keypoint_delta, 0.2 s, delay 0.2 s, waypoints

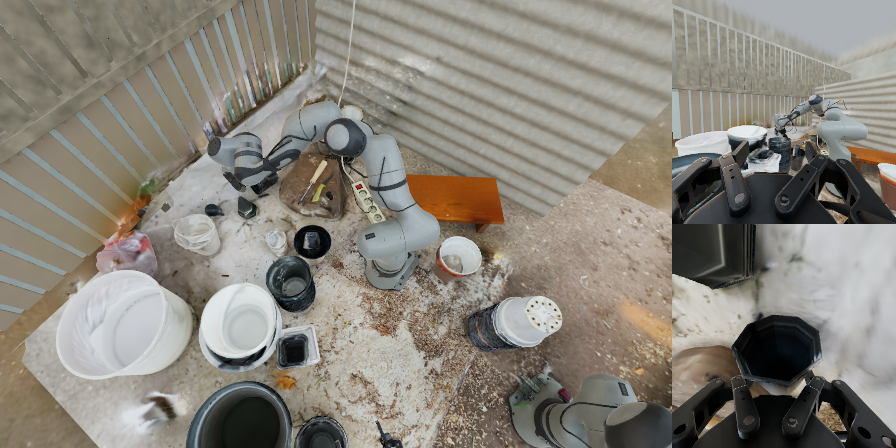R -302 1158 823, 30 91 27, -66 0 75, 77. L 47 798 -80, -39 -10 92, 92 -1 39, 88. Camera 1224, 0 89 46, 100 0 0

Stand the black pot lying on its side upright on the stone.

R500456501472500530526500469 L500501500500498500500497500
